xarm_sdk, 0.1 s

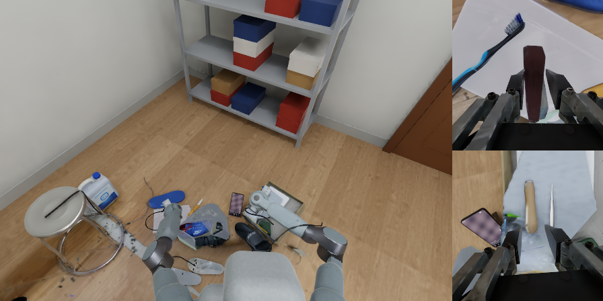R 619 -99 253, 39 -12 -91, -55 -82 -13, 32. L 613 453 41, 31 21 -93, 64 -76 4, 28. Camera -65 63 1548, 65 3 -76, 5 -100 0
right.set_servo_cartesian([619.4, -99.3, 253.1, -171.8, -22.8, -37.1])
right.set_gripper_position(271)
left.set_servo_cartesian([612.5, 453.3, 41.4, 177.3, -21.7, 41.2])
left.set_gripper_position(236)

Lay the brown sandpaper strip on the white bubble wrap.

right.set_servo_cartesian([586.7, -77.3, 268.9, -164.1, -22.0, -33.6])
right.set_gripper_position(272)
left.set_servo_cartesian([620.3, 456.6, 100.0, 176.1, -21.9, 40.6])
left.set_gripper_position(197)
